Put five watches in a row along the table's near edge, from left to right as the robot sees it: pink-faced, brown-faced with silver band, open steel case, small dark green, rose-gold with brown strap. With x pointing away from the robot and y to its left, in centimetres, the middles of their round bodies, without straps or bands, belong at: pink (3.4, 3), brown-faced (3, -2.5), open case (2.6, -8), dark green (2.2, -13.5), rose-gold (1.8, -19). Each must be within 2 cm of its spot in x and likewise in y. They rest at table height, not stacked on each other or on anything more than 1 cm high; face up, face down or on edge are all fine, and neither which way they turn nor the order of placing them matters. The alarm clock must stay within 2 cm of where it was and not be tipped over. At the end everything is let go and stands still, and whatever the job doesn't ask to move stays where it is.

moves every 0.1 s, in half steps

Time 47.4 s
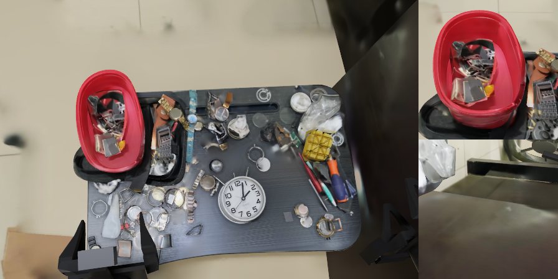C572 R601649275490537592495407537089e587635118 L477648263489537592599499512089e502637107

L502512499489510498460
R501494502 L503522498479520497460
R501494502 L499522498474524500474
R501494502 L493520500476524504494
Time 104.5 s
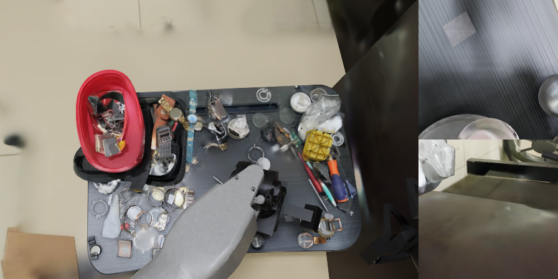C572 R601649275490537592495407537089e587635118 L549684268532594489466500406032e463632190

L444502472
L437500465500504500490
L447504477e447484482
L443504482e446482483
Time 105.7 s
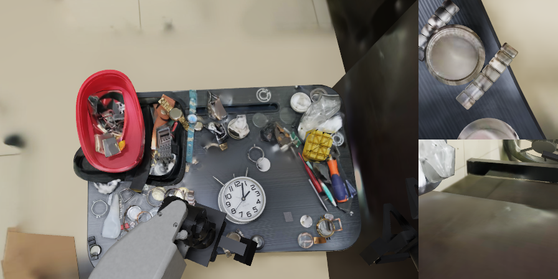C572 R601649275490537592495407537089e587635118 L521694255531594488463500407032e442627174

L494528499
L503524501
L506520501
L503518501
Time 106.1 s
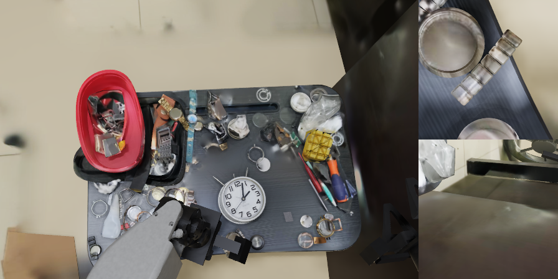C572 R601649275490537592495407537089e587635118 L520698256532594488464500407032e443628174

L502518499
L502516499
L503516498
L504516499
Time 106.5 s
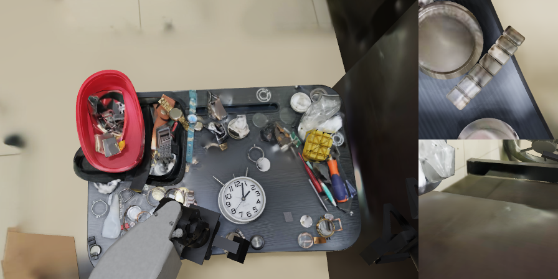C572 R601649275490537592495407537089e587635118 L520701256532594488464500407032e444628174

L504510499
L503504498
hold
hold
L502500499500502500514
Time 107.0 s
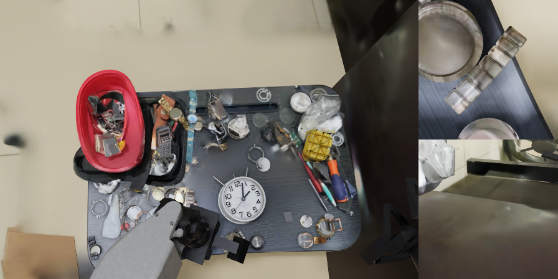C572 R601649275490537592495407537089e587635118 L520702256532594488464500407032e444629174

L502500499500502500510
L503500501500502500509
hold
hold
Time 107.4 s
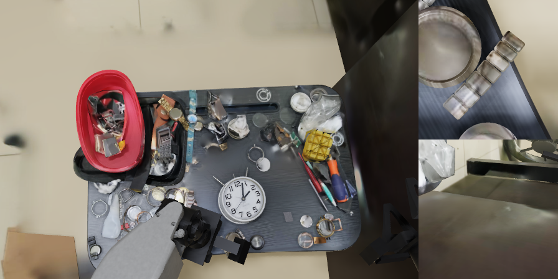C572 R601649275490537592495407537089e587635118 L521702255532594488463500407040e444629174

hold
L493470500
L490440499500504500500
L467442500502514499500
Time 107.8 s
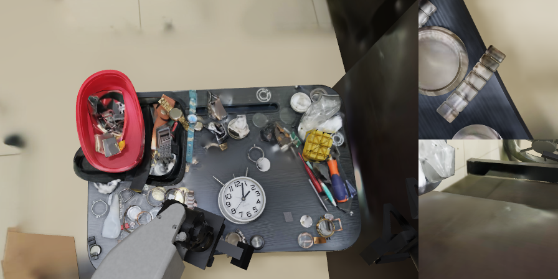C572 R601649275490537592495407537089e587635118 L521696253532594485459500409040e442627174

L436456511503520501500
L421470511501520502500
L421482506501520502500
L424492504500520500500
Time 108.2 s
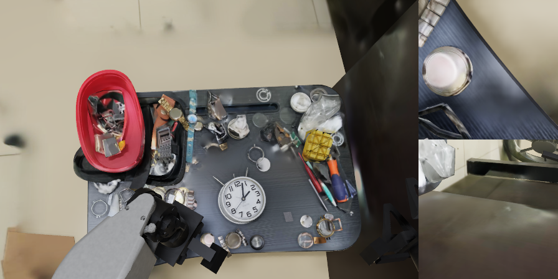C572 R601649275490537592495407537089e587635118 L508691254529594482445501416040e434621174

L423496503498520501500
L418500503499520503500
L418500506501522502500
L420500505500522500500
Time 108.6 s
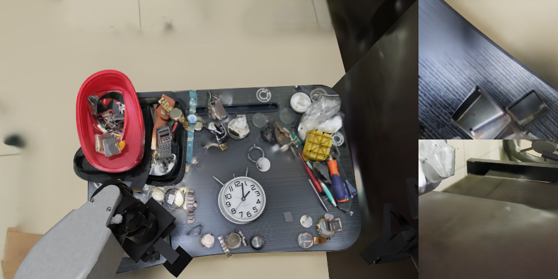C572 R601649275490537592495407537089e587635118 L493691255526594478432501426040e428616174

L420500502498520501500
L420500502499520503500
L421500504501522502500
L420500502500522500500
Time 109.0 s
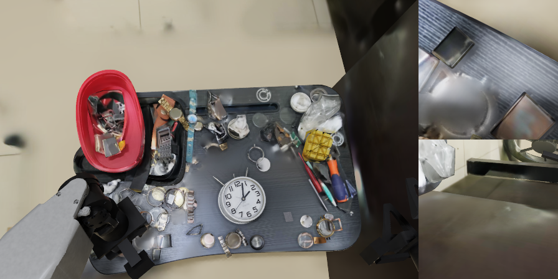C572 R601649275490537592495407537089e587635118 L478692255522594474421501439040e423611174

L425500501500520500500
L436500504501516502500
L450498504499512503500e478472510
L460498505500510500500e480472513
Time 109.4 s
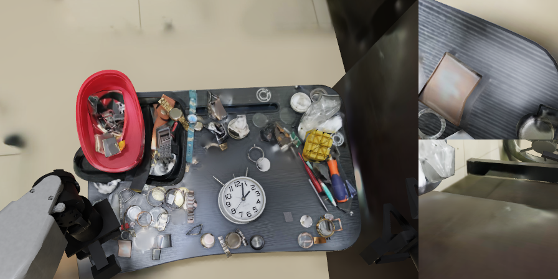C572 R601649275490537592495407537089e587635118 L466693254517594470414500449040e419607175

L465494509502508499500
L469492511503506501500
L474496505
L481498503500504500500
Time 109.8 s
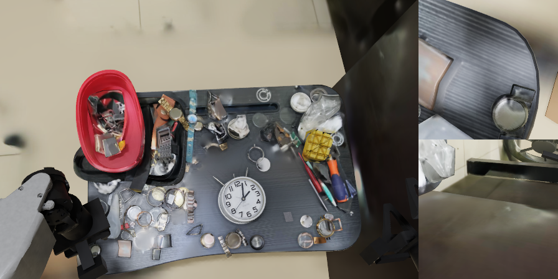C572 R601649275490537592495407537089e587635118 L462693254516594470412500453040e417604176

L482498502e489482509
L482496505500504500500e488480510
L478492510
L482492509503502501500
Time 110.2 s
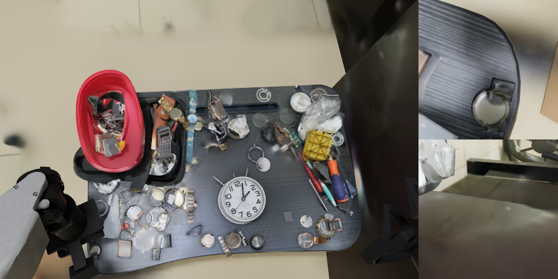C572 R601649275490537592495407537089e587635118 L459693254515594469410500456040e416602177

L492494505
L495496503
L498498504
hold
L499496503
L499496503
hold
L497498502
L505512490500506500495
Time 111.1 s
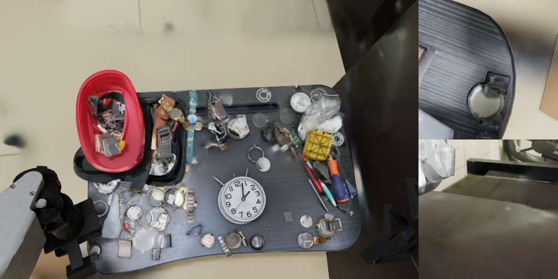C572 R601649275490537592495407537089e587635118 L458693255515594470410500457039e415602176

L513524480500512500495
L515528476500512500500
L517528472497510499500
L515522476496508498500e497494507
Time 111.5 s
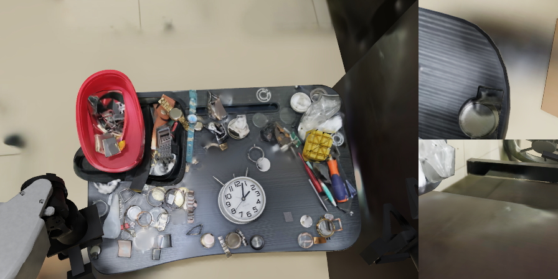C572 R601649275490537592495407537089e587635118 L459697251512594469407500463035e416602176

L511518488e496490512
L499510503
L493506514
L497512507
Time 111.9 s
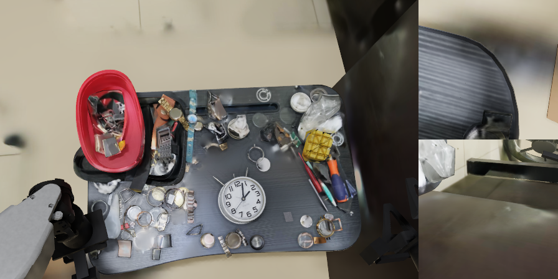C572 R601649275490537592495407537089e587635118 L459700251512594468407500464035e416602177

L503518498
L508518497e500494514
L508512497e497490514
L500500500
